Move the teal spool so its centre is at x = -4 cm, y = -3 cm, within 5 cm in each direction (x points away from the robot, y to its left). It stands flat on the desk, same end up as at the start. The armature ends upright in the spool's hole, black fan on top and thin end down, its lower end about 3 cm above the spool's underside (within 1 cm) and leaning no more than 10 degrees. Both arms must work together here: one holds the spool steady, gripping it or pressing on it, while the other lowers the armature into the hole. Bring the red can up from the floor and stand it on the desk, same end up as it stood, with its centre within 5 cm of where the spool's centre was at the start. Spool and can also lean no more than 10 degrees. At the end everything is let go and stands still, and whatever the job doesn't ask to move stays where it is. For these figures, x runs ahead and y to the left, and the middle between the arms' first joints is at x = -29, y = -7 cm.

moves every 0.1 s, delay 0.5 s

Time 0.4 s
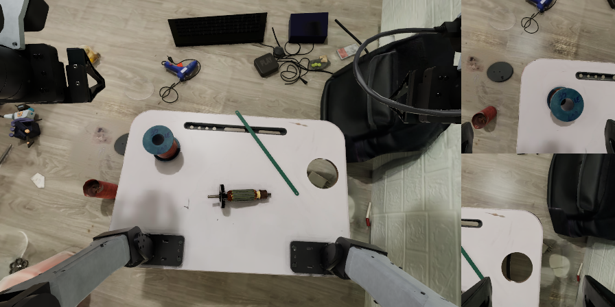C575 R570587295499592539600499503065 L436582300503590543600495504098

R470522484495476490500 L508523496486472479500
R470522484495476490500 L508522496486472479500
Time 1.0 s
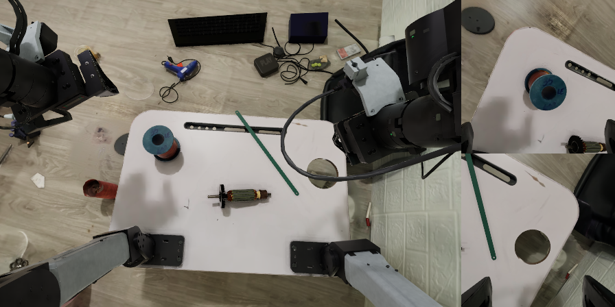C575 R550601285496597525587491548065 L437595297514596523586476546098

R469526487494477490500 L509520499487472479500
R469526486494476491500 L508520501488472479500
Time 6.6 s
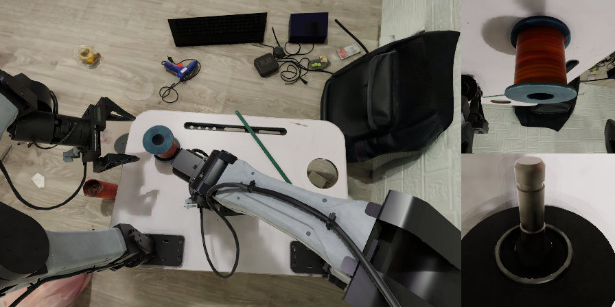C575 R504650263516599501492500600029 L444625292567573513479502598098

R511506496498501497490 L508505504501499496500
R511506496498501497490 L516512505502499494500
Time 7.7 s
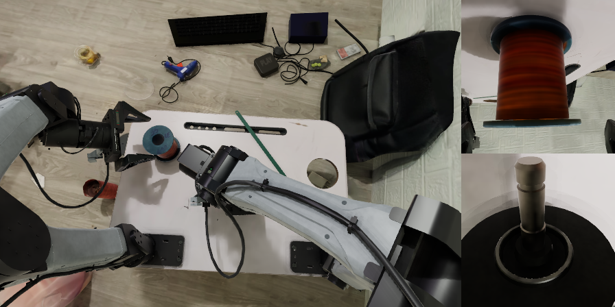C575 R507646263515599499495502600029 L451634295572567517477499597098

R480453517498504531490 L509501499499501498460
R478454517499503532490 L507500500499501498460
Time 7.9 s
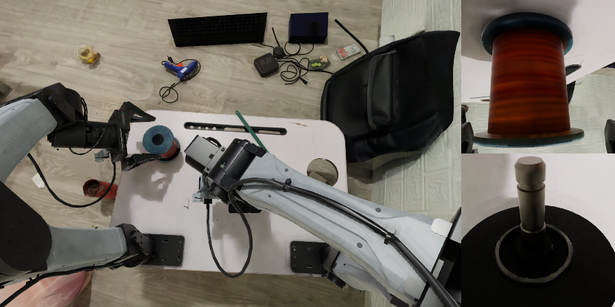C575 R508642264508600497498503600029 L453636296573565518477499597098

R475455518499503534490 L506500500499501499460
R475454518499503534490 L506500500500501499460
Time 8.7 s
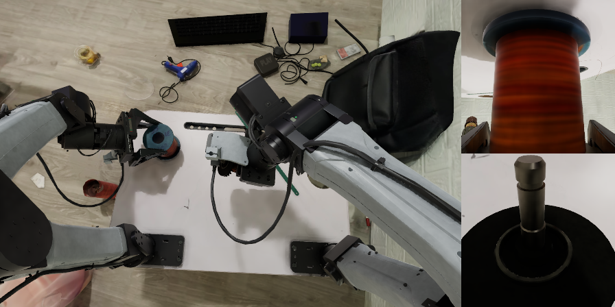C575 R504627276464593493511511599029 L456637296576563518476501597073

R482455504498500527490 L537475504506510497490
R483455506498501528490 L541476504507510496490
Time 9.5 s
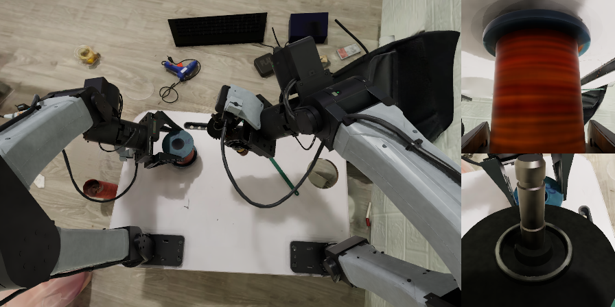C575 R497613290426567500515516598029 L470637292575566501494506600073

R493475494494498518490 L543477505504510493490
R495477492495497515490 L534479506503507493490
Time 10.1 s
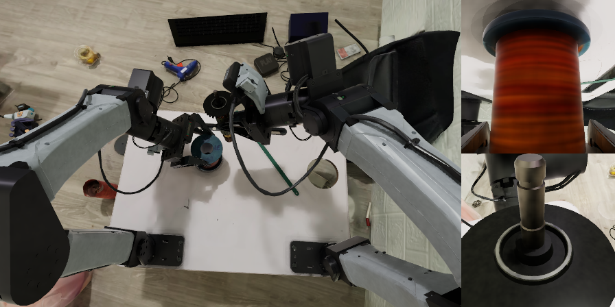C575 R493607297412546505517521596029 L487636289573567487512505599073

R497486492499496508490 L515495504502503495490
R498488492499495507490 L512497504502502496490
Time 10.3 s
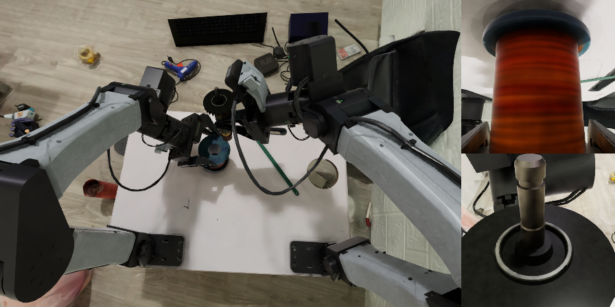C575 R493607297410542505517524595029 L491637288572567484516506598073

R497487492499495507490 L510500502501502497490
R497486492500495507490 L508500500500502497490
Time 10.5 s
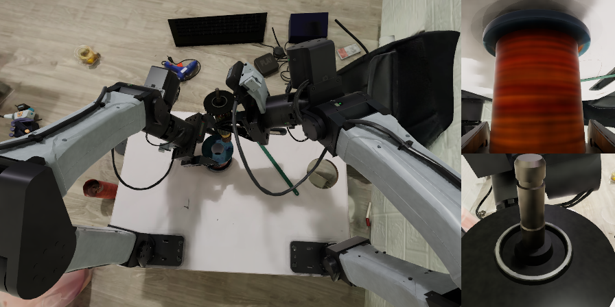C575 R493608297409542505517526595029 L493637289573566484517505598073

R497487492500495507490 L507502499
R497488492500495507490 L506504498
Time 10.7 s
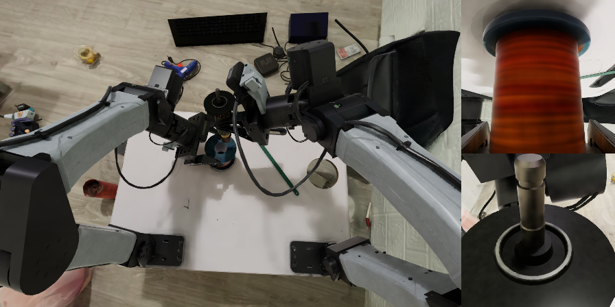C575 R493608297409541505517526595029 L494637289574565484518504598073

R497487493500495507490 L505504498
R497486493500495507490 L504504497
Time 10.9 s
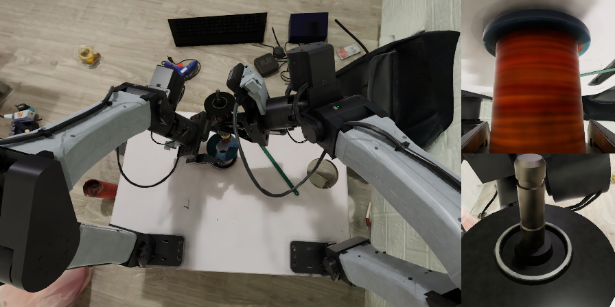C575 R493609296409541505517526595029 L495637290575564485519502598073

R497484493500495507490 L504504497
R497484492500495507490 L504504497
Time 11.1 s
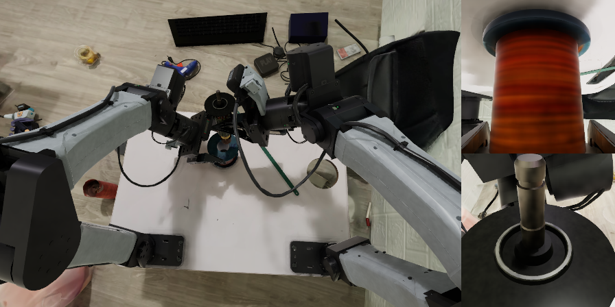C575 R493609296409541505517527595029 L496637290576563485519501598073

R497484493500496507490 L504504497
R497484493500496507490 L504504497
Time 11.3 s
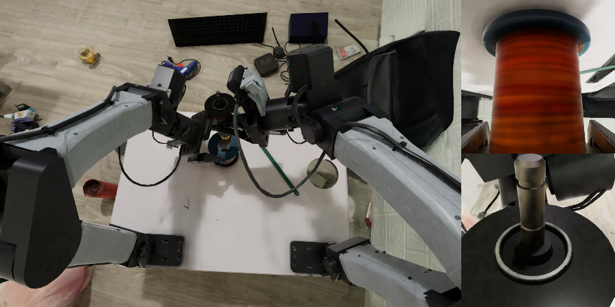C575 R493610296409541505517527595029 L496637291576563485519501598073

R497483492500495507490 L504504497
R497483492500495507490 L504504497
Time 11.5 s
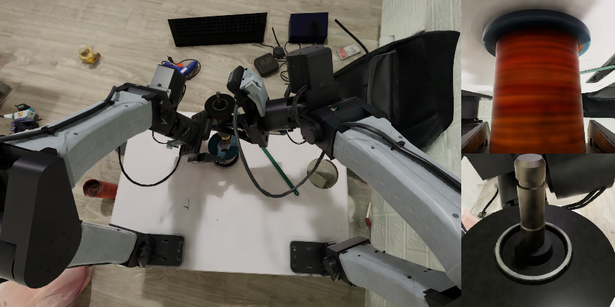C575 R493610296409541505517527595029 L496637291576563485519501598073

R497483492500495507490 L504504497
R497483492500495507490 L503504497
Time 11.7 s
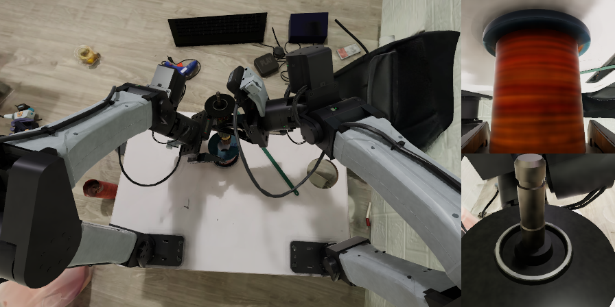C575 R493610296409541505517527595029 L496637291576563485519501598073

R497483492500495507490 L503504497
R497483492500495507490 L503504497
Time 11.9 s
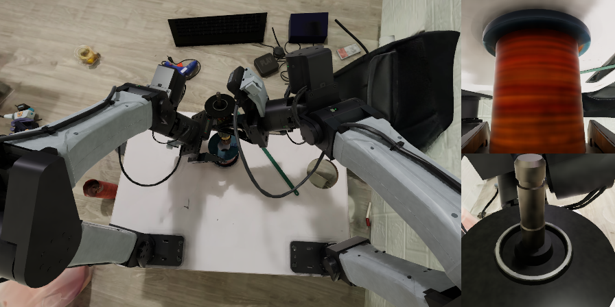C575 R493611296409541505517527595029 L496637291577563485519501598073

R497483493500495507490 L503504497
R498484493500496506490 L503504497
R498486495500497505490 L503504497
R499487496500498504490 L503504497
R499487496501498504490 L503504497
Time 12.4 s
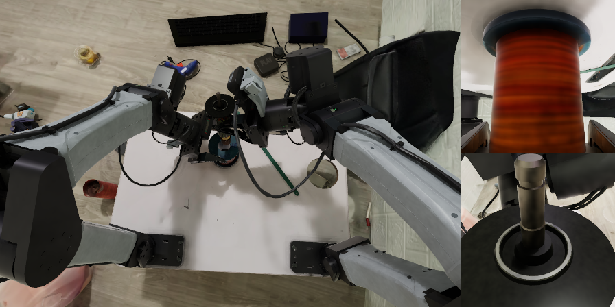C575 R493610296409540505516527595029 L496637291577562485519501598073

R499487496501498504490 L503504497
R499488496501498504490 L503504497
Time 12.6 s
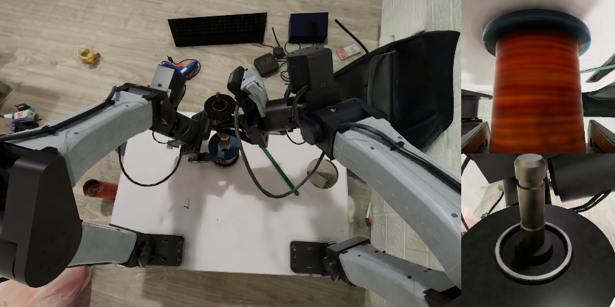C575 R493610296408539503515527595029 L496637291577562485519501598073

R499488496501498504490 L503504497
R499488496501498503490 L503504497
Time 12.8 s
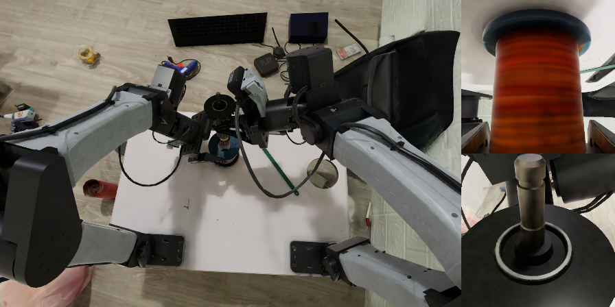C575 R492609295408538503514528595029 L496637291577562485519501598073

R499488495501498503490 L503504497
R499488496501498503490 L503504497
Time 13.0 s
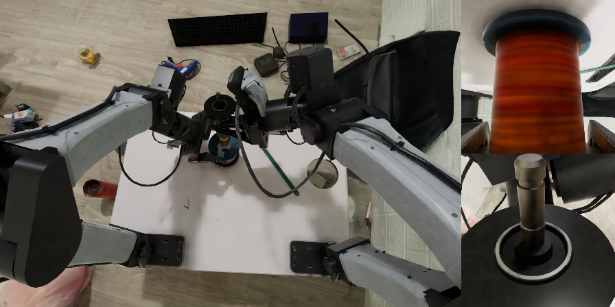C575 R492609296408538503514528595029 L496637291577562485519501598073

R499488495501498503490 L503504497
R499488496501498503490 L503504497
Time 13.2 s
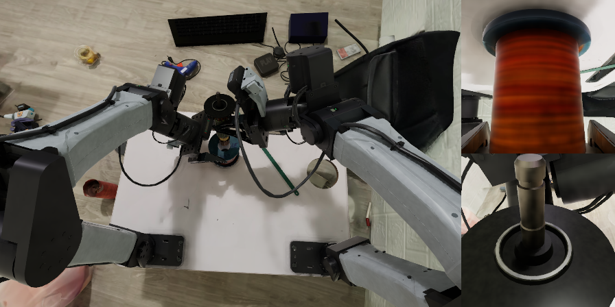C575 R492609296408538503514528595029 L496637291577562485519501598073

R499496496501498503490 L502503498500501500490
R499504496501498503490 L501502500500500500490
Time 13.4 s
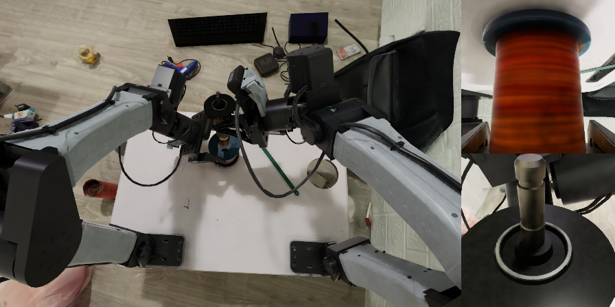C575 R492609296407538503514528595029 L496637291577562485519501598073

R499509495500498503490
R499511495499498503490
R499510496498498502490
R499508496498498502490
R499507497498498502490
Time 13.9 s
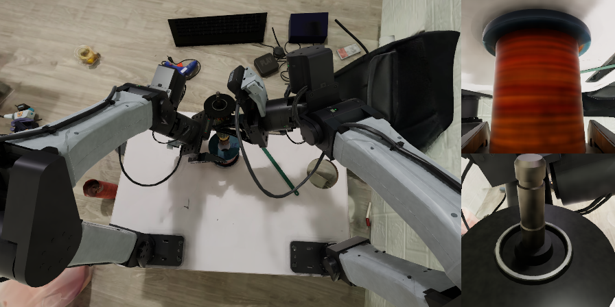C575 R492610296407537503514527595029 L496637291577562485519501598073

R499506498499498503490
R499507499499498503490
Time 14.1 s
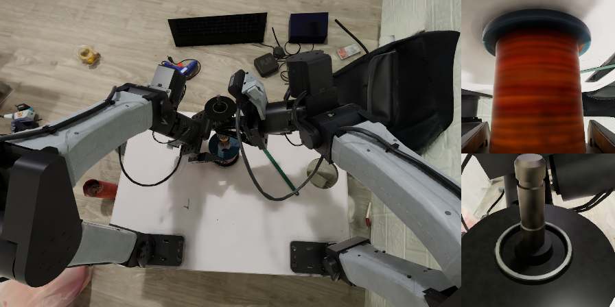C575 R492613296407537504514525596029 L496637291577562485518501598073

R500507500499498502490
R499507498501497502490
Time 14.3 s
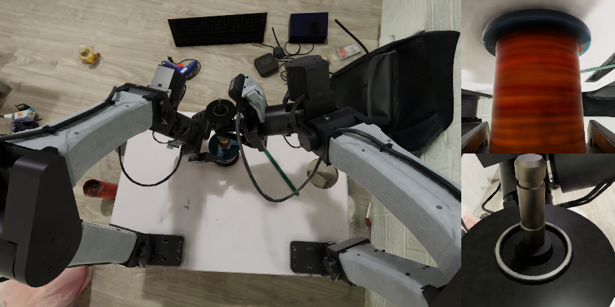C575 R492614295407537503514526595029 L496637291577562485518501598073

R499507496505498502490
R499508492509498502490
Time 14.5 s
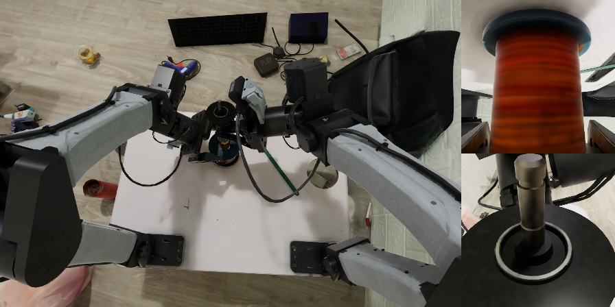C575 R492617296407537504514526595029 L496637291577562485518501598073

R499509490511498500490
R499509491512499499490
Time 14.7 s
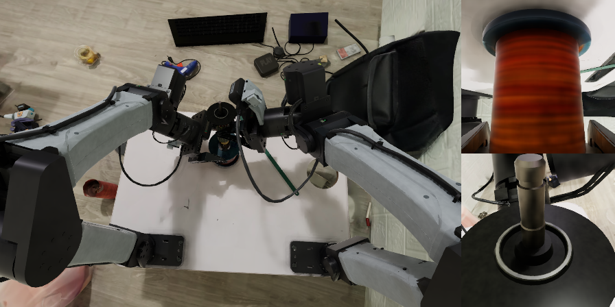C575 R492618296407537504514526595029 L496637291577562485518501598073

R499508492511499499490
R499506492510500499490
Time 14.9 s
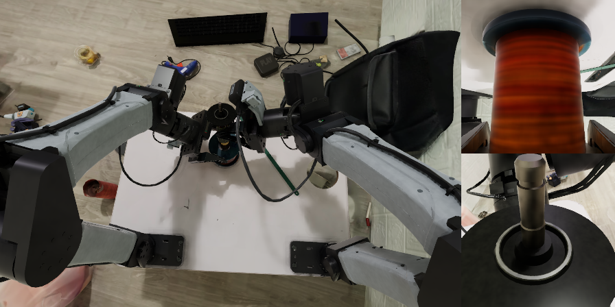C575 R492620296407536503514526596029 L496637291577562485518501598073

R499502494507500499490
R499501494507500499490
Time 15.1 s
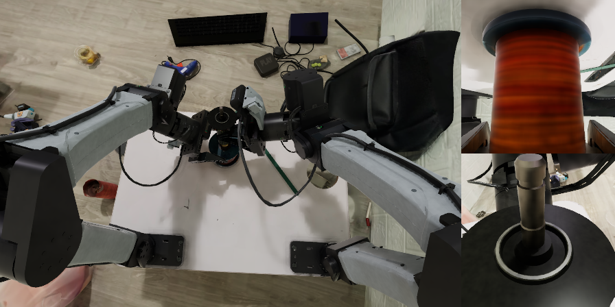C575 R493622295406535504513522597029 L497637291577562485518501598073

R499502494507499499490
R499505493507499499490
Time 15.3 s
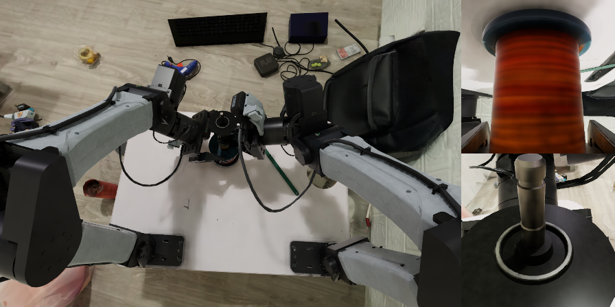C575 R493624294406534506512517598029 L497637291577562485518501598073

R499507493507500499490
R499506493505500498490
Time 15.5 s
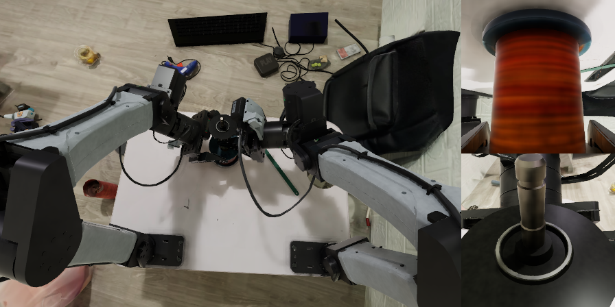C575 R493626293406534508512512599029 L497637291577562485518501598073

R499506494502500497490 L499502499
R499505495
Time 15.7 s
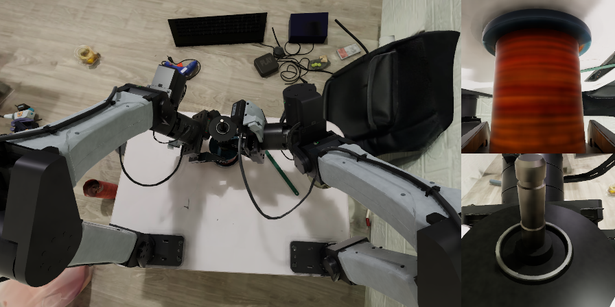C575 R493626293406534508512510599029 L497637291577562485518501598073

R499505495
R499505495
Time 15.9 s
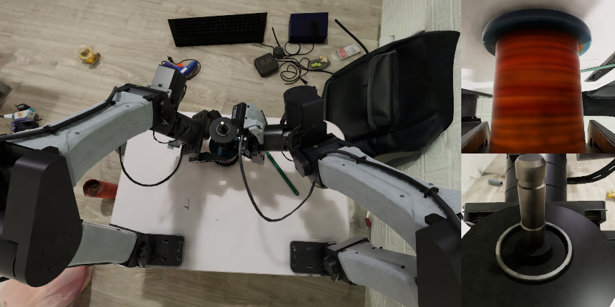C575 R493626293406533509512505599029 L497637291577562485518501598073

R499505496
R499505496
